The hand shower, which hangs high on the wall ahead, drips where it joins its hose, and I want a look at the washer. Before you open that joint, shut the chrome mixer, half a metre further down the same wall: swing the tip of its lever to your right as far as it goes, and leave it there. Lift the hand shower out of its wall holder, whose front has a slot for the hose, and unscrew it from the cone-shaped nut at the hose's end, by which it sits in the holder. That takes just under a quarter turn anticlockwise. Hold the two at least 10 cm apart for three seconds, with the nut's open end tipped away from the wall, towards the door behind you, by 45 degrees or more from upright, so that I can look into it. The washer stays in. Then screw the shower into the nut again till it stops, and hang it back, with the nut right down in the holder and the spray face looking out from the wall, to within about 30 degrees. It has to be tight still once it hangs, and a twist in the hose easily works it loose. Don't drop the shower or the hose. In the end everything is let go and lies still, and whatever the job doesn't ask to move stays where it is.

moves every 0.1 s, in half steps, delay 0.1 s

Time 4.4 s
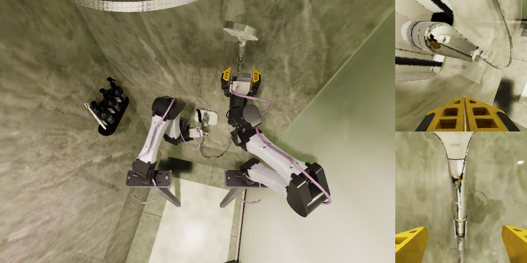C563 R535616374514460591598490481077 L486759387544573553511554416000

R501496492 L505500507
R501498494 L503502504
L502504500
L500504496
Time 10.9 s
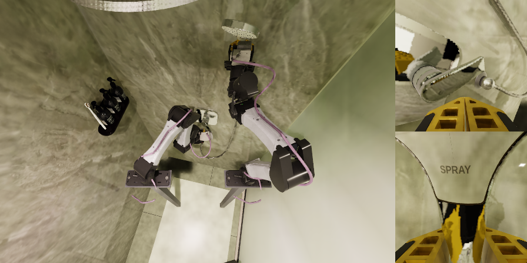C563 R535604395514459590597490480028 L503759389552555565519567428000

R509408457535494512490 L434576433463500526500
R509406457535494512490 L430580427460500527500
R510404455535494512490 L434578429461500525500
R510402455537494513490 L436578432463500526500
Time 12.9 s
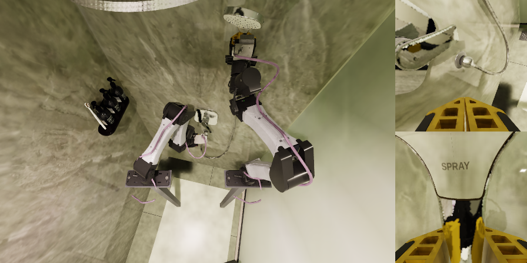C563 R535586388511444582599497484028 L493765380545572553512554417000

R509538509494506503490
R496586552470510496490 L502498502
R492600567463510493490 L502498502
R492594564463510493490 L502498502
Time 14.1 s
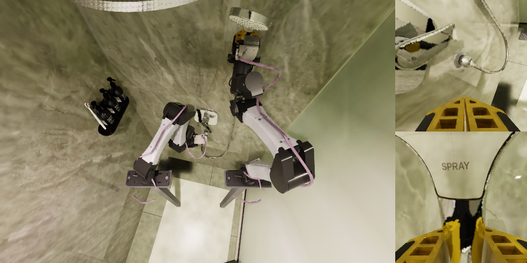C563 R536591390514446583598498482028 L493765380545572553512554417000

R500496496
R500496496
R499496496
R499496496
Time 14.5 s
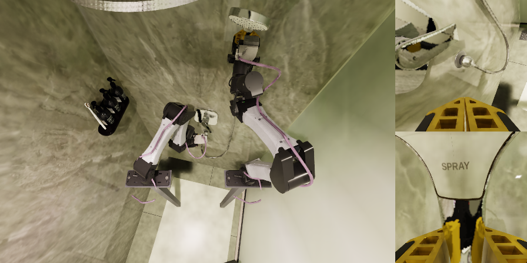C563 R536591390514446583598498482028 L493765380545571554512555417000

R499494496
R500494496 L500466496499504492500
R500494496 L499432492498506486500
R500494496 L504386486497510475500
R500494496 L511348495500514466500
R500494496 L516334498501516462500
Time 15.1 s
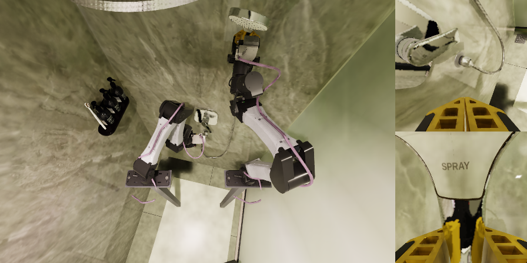C563 R536591390514446583598498482028 L491752377551569552514553416000

R499496496 L514342486497518461500
R499496496 L511354475490520465500
R500496496 L508362469486522466500
R500492486498502502490 L508362469484522466500
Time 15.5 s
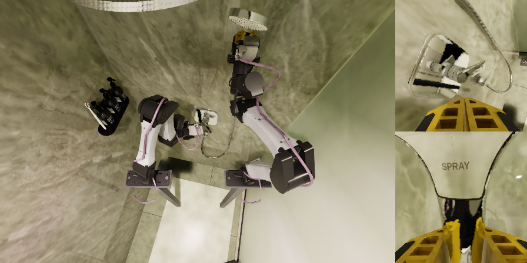C563 R536591390514446583598498482028 L493725379566555551519554418000

R495490473494502503490 L506366467482522466500
R489488462490504503490 L507372463478522467500
R483490460485506504490 L505376462476522469500
R474496469483508504490 L504374464476522469500
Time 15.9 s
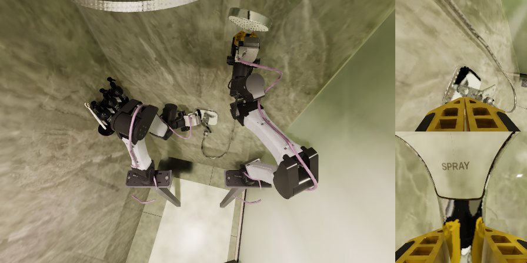C563 R534589383514448584599499483028 L494701378579542545521551416000

R468500478480508502490 L507366473478522467500
R464500485480510502490 L507362477480522465500
R464498485480510500490 L507360477480524465500
R462496483482510502490 L505358476480524465540
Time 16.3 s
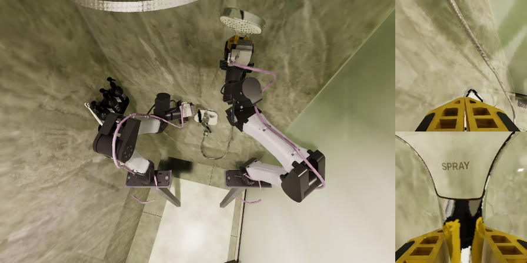C563 R527589378515454588599499483028 L494679378588529537522545414000

R459498487482510502490 L505352476480524465540
R453498490482510500490 L505348476482522466532
R448502494482510500490 L505344478482522466508
R452502494484510498490 L503342478484522466500
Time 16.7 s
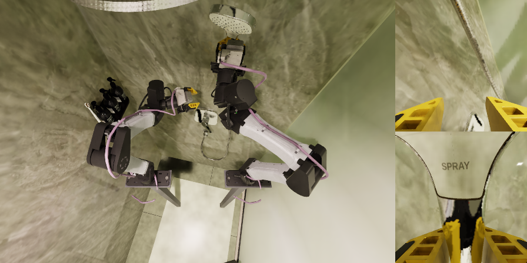C563 R520588374517461590598499481028 L495656377595515529521539410047

R460502495486508498490 L500340480486522464500
R476500499490506499490 L500338480488522464500
R485500504494504499490 L500334480490522465500
R487500508 L506342481494524465500
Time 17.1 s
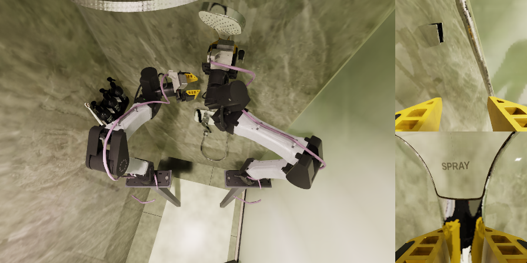C563 R517588372520464591597499478028 L497634377598499520519530407047

R483500510 L512356481494526467500
R479500509497500496490 L526388485492532469500
R476500511497498496490 L536406482494536469500
R479502509497498496490 L541430477497538473500
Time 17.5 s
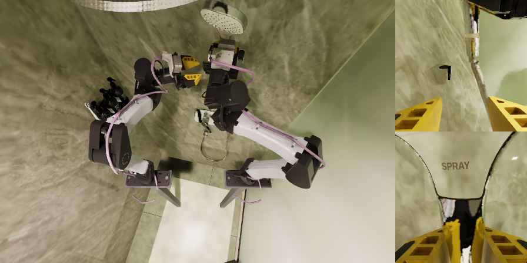C563 R517588373522465591597499476028 L500616378598483507511526404047

R485502506 L540444471501536478500
R492502503 L522454470502524484500
R494502501 L507462475503514490500
R496502501 L496472481501506494500
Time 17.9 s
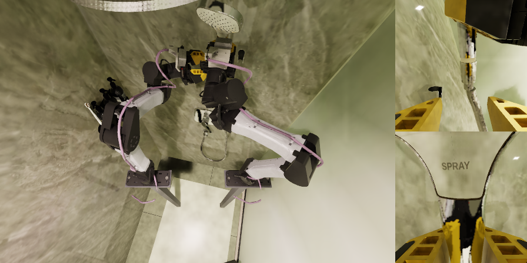C563 R516588374521466591597498477028 L506612376596474493500525403047

R496502501 L497478490
L499484494
L498488498
L498488498
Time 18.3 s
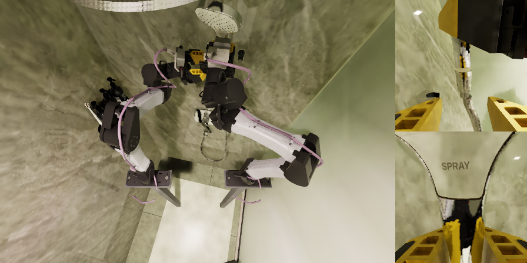C563 R515588374521466592597497477028 L505610374596473492499526403047

L500492498
L500494498
L500496498
L500496498
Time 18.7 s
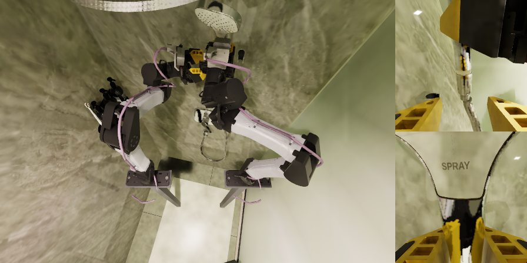C563 R515588374521466592597497477028 L505610374596473492499525403047

L498496498
L499494496
L499494496
L498496498
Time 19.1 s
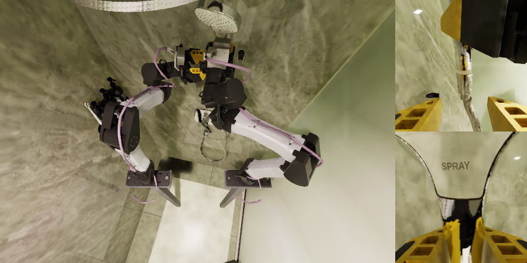C563 R515588374521466592597497477028 L505610374596473492499525403047

hold
hold
hold
L524500501
L542500503
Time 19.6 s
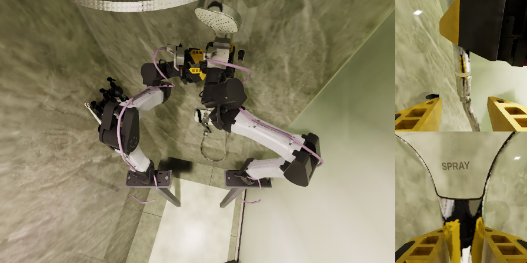C563 R515588374521466592597497477028 L506609374596473492499525403047

L554500505
L543504511
L534506516
L530506518500494502500
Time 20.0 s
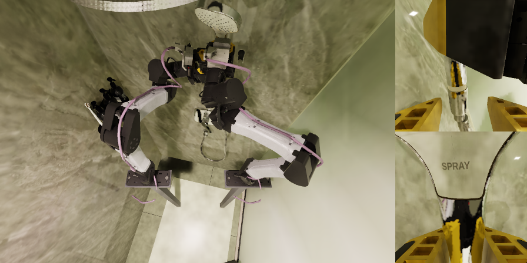C563 R515588374521466592597497477028 L513608372596473490497526403047

L528506516
L524506515
L522510515
L520510517
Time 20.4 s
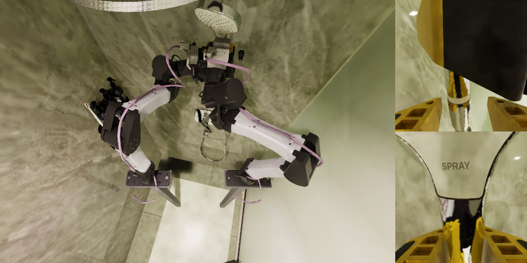C563 R515588374521466592597497477028 L516607372596473490497527404047

L520510515498496500493
L520510515498496500493
L518512516
L512514518
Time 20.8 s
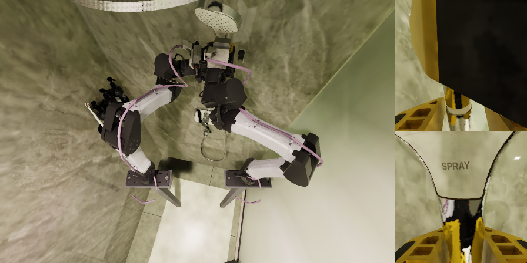C563 R515588374521466592597497477028 L519606372596473490498527404040

L510516517
L508518517
L508518517
L508518515
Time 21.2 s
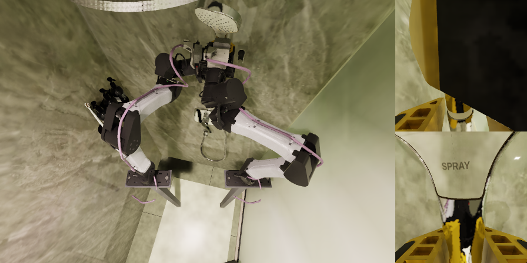C563 R515588374521466592597497477028 L519606372596473491499527404040

L506516513
L505510509
L502504502
hold
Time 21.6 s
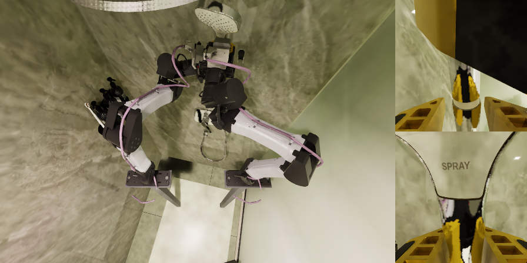C563 R515588374521466592597497477028 L520608374596473492499525403040

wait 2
L496502498
L494502497
L494502497
L496504498
L496504498500502500460
L496504498500502502460
L496504500498500502478
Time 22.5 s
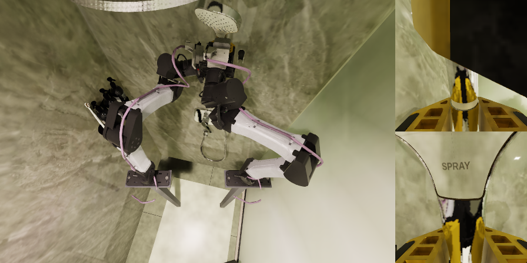C563 R515588374521466592597497477028 L520608374596473492499526404022

L498504498498502502478
L498504498498502502478
L498504498
L498504498
L498504498
L498504498
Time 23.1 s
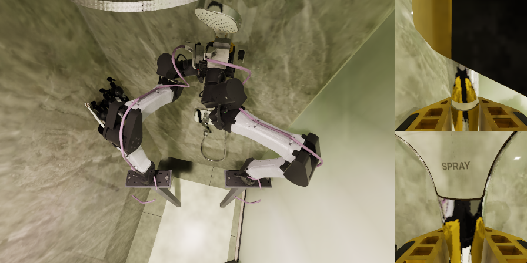C563 R515588374521466592597497477028 L520608374596473492499526403022

L498504498
L498504498
L500504498
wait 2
R500500500500490496490
R498498500499480494490
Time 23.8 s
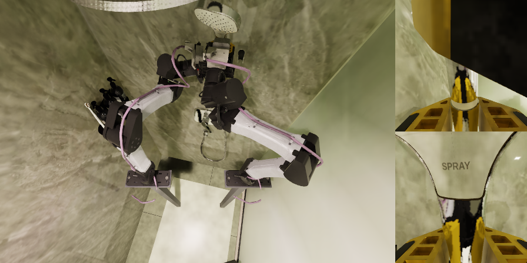C563 R515588374520466592597497477028 L519608374596473492499526403022

R496498500499464490490
R490496497499450488490
R488498497499444488490
R489498495498442488490
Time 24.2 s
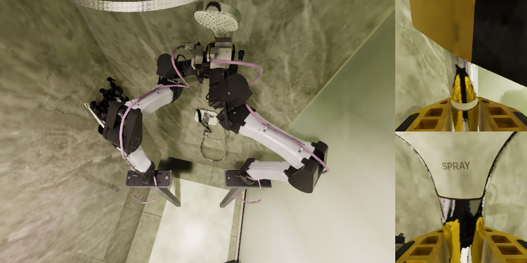C563 R513589374500468595599490497028 L519608374596473492499525403022

R489498493497442490490
R491496493497442490490 L500496496
R491496491495444489490 L499494496
R491494489495444489490 L499494496
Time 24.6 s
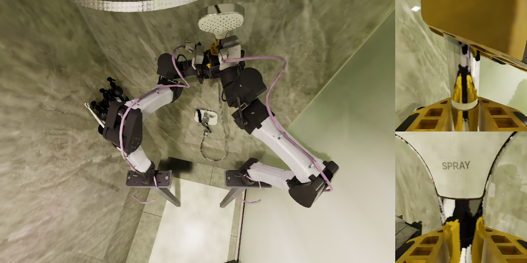C563 R512590374469472591595483527028 L520609374596474493499523403022

R491494489497446490490 L499492496
R492492487497446490490 L499492496504500497490
R492492487497448490490 L497492496504500497490
R493490489497448490490 L496492498504498497490
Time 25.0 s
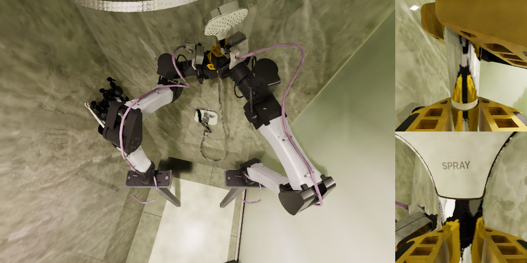C563 R511590373441478578581479555028 L520609374596475491497524403022

R495492491497450490490 L498492500
R495492491499450490490 L500494502
R497492492499450490490 L498494502
R499492492499452490490 L498492502
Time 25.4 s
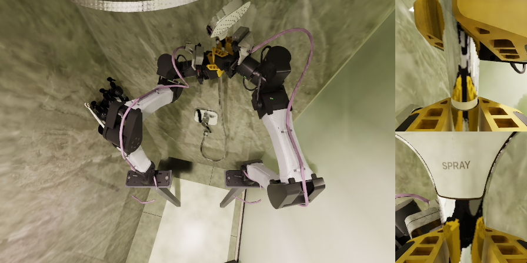C563 R509590372420484558560476576028 L520609373596475491497525403022

R499494492499452490490 L498492502
R500506498493452489490 L498488502
R500516504487468492490 L498488502
R502518512482484498490 L498488502
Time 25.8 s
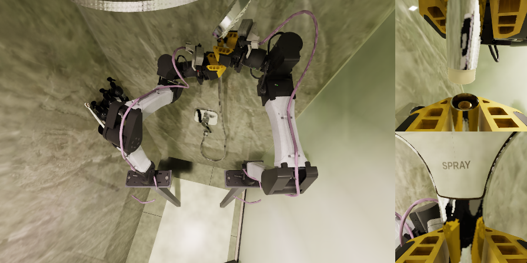C563 R509586368406488533535467588028 L520610373596475491497524403022

R504506513482500502490 L498488502
R508494519483508504490 L498488502
R509484525481512506490 L500488502
R510486531477514505490 L500488500
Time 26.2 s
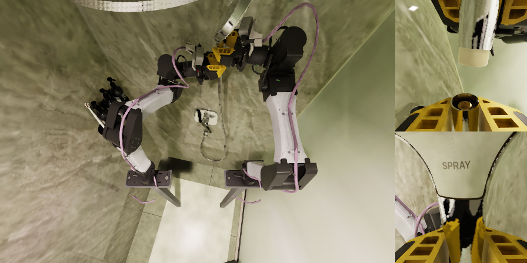C563 R508581363404488526528462588028 L520610374596475491497524403022

R508476533471516506490 L498490500517494496490
R508468535469516506490 L498490500531490496490
R506462533469518506490 L498490500543488495490
R506462535467518506490 L498490498551486494490
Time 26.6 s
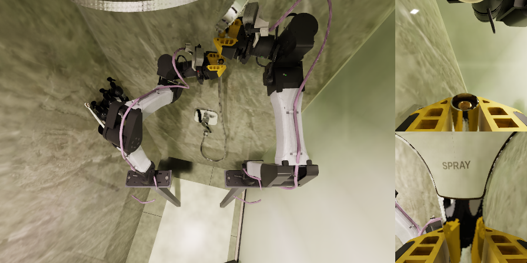C563 R508570360404488525528460587028 L520610374596474492501533406022

R505466539465518508490 L498490498553486492490
R505468543465518508490 L498490498557484493490
R504470547463520507490 L498490498557484493490
R504468549463520507490 L499490496559484493490
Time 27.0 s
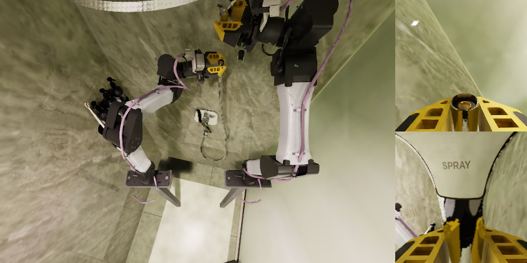C563 R507557355404488524527459587028 L520610374596474492507554416022

R505494557463520507490 L499490496559484493490
R508520565463520507490 L499490496561484493490
R507538573461520507490 L499488496562484491490
R507536573465522508490 L497488496563484492490
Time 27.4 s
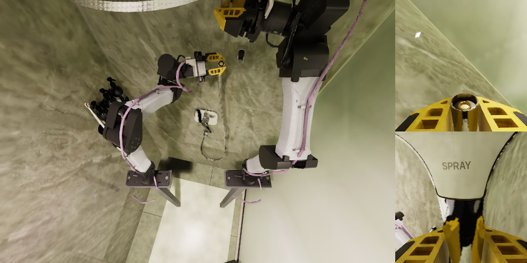C563 R506552353404488524526460588028 L520610374596475492514572432022

R507532571467522506490 L497488496549488492490
R510530570469522506490 L497488496537492494490
R508528563473520505490 L497488494525494495490
R508520547481516506490 L499488494519496496490
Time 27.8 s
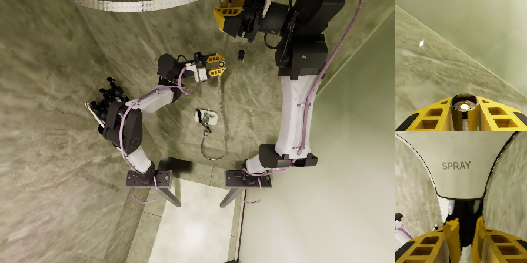C563 R507555358405490529530470590028 L520610374596475493517581444022

R506510529490512503490 L499488494517498496490
R504502513498508502490 L497486494515498496490
R502492498 L497486494513498496490
R501490492506500501490 L497486494511500495490
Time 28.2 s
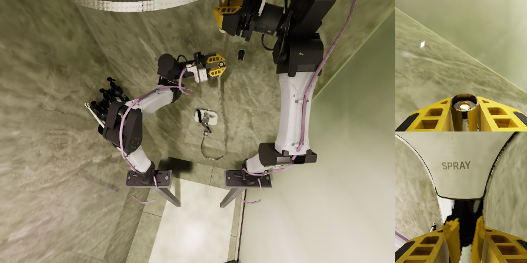C563 R507558363407491535536477590028 L520610375596475493518583446022

R499490488506498501490 L497488494508500497490
R499490488506498501490 L497488496506500497490
R499490488506498501490 L499492496
R499492490 L499492496
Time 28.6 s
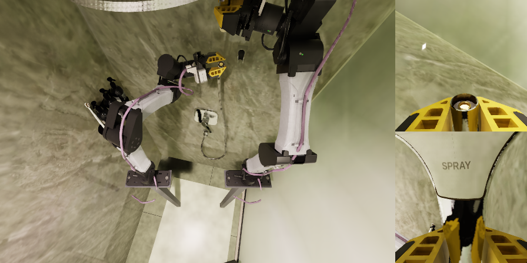C563 R508557363407490535536476590028 L520609374596474492519584449022

R499494490 L498494498
R499498492 L500494498
L500496498
R500504500
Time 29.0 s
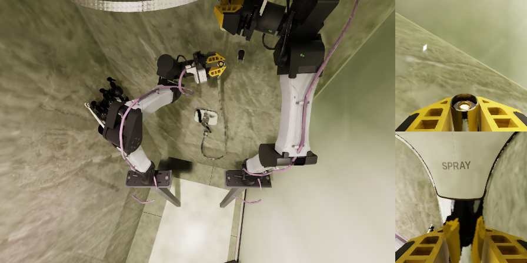C563 R508556362407489535536473589028 L519609374596473492519584450022

R499508506
R499508508
R499506508
R500504504
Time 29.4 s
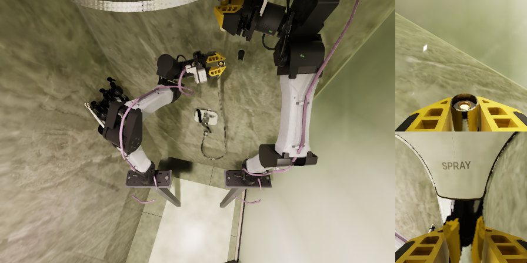C563 R507556362407489534536474590028 L519609374596473492519584450022

R500504504
R500504504
R500504504
R500504504
R500504504
R500502504
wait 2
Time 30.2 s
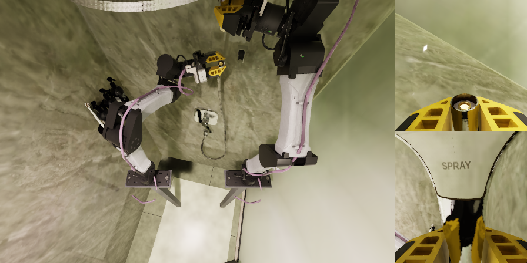C563 R507556362407489534536474590028 L519608374596473492519584450022

hold
hold
hold
R500496496
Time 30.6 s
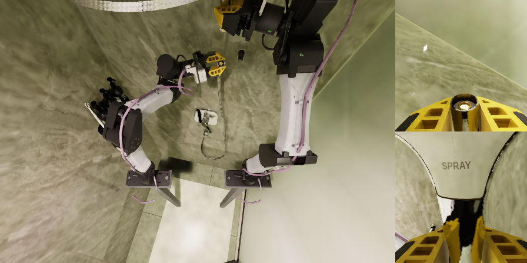C563 R507557363407490534536476590028 L519608374596473492519584450022

R500496496
R500496496
R500496496
hold
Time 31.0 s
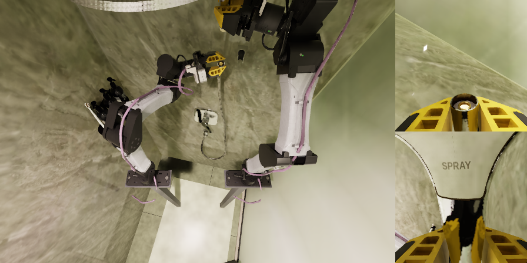C563 R507557362407489534536475590028 L519608374596473492519584450022

hold
hold
hold
hold
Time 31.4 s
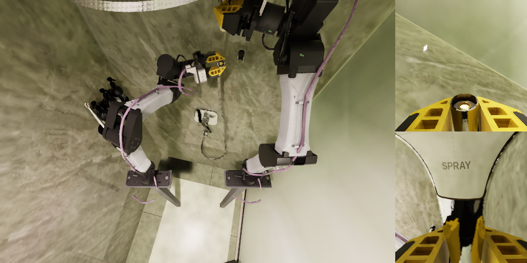C563 R507556362407489534536475590028 L519608374596473492519584450022

hold
hold
hold
hold
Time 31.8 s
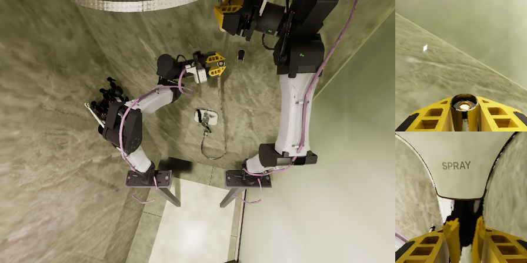C563 R507556362407489534536475590028 L519609374596473492519584450022

hold
hold
hold
hold
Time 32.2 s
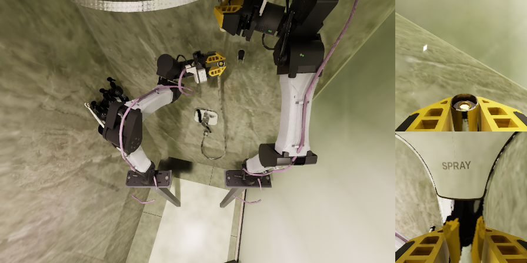C563 R507556362407489534536475590028 L519609374596473492519584450022

hold
hold
hold
hold
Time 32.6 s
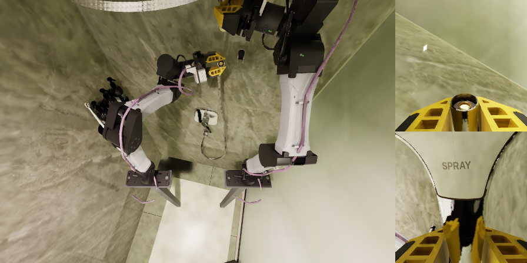C563 R507556362407489534536475590028 L519609374596473492519584450022

hold
hold
hold
R501512504 L500500500486504502490
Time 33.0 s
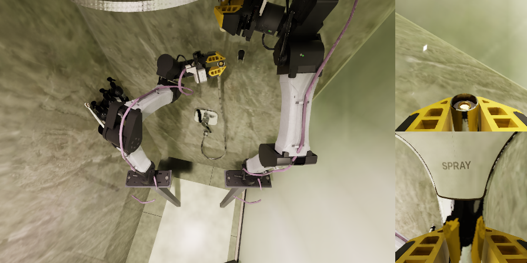C563 R507556362407489534536475590028 L519609374596473492519584450022

R501524506 L500500500471508503490
R503540510 L500500500459512505490
R505546511502502500490 L500500500453514504490
R505546511 L500500500449516506490
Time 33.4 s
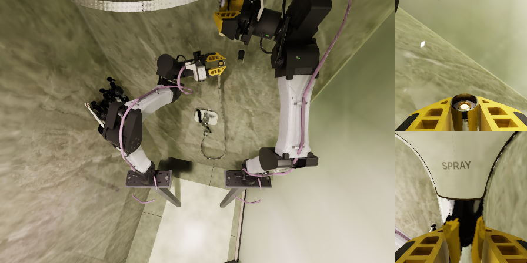C563 R507562364406490534535477591028 L519609374596473492516578439022

R505542509506502499490 L500500500447516506490
R507538507508504499490 L500500500445516505490
R507540509508504499490 L500502500445516505490
R509542509508504499490 L500502500443516505490
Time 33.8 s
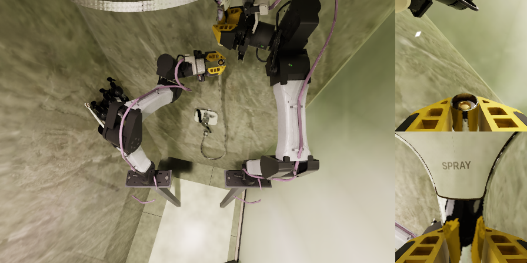C563 R507571366407491534536478591028 L519608374596473492510559420022

R509542511510504501490 L500502500443516505490
R509542511510506501490 L500502500443518507490
R509544509510504501490 L502504502441518507490
R509532507508504501490 L502504502455514505490
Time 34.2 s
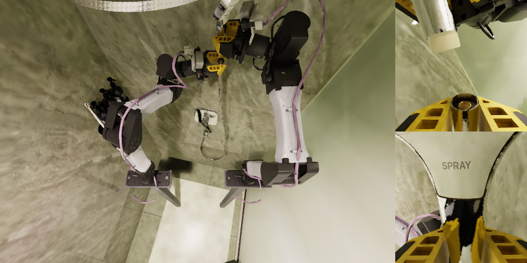C563 R508581368407491535536478591028 L519608373596473492503538408022

R509524507508506501490 L502506500469510504490
R506510501508504501490 L502508502479506503490
R506502499506504501490 L504508502485504504490
R506496497506504501490 L504508502488502502490
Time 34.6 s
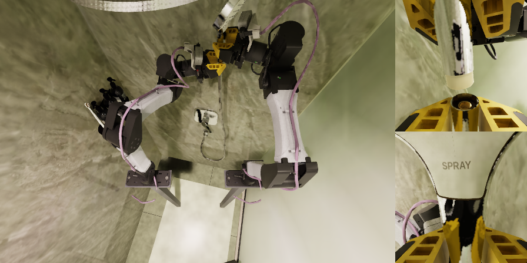C563 R508584369407490536537476590028 L519608373596473491500530405022

R506496497 L503508504490502503490
R506498497 L501508504490502503490
R506498499 L501508504492502503490
R504500500 L501508504494502503490
